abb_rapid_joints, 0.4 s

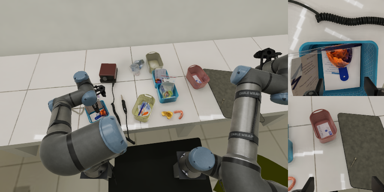R joints -111 -68 -106 -71 99 -20, 371 -542 408, 46 0 -89, 0 -100 0, 88. L joints -62 -77 -134 -65 90 89, 342 327 103, -8 -4 -100, -88 -47 9, 67. Camera -159 9 1040, 54 -1 -84, 0 -100 1
T_ROB_R: MoveAbsJ [-111.5,-67.8,-105.6,-71.2,99.4,-19.5], vmax, fine, tool0;
T_ROB_R: g_MoveTo 87.6;
T_ROB_L: MoveAbsJ [-62.4,-76.9,-133.5,-64.7,90.1,88.7], vmax, fine, tool0;
T_ROB_L: g_MoveTo 66.6;

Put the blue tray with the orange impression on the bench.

T_ROB_L: MoveAbsJ [-65.9,-83.9,-139.4,-51.1,89.8,86.1], vmax, fine, tool0;
T_ROB_L: g_MoveTo 67.2;
